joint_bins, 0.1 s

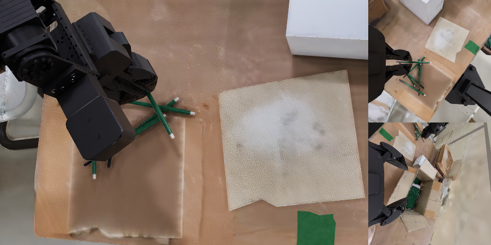R joints 4 -8 -47 -129 33 48 93, 372 -446 242, 74 30 -60, 38 -93 -1, 92. L joints -71 31 -98 -89 -13 7 -68, 415 53 59, -7 -9 -99, -56 83 -4, 6. Camera 297 -207 698, 11 30 -95, 3 -95 -30

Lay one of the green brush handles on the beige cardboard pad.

128 128 128 128 128 128 128 255 128 122 126 128 125 126 128 0
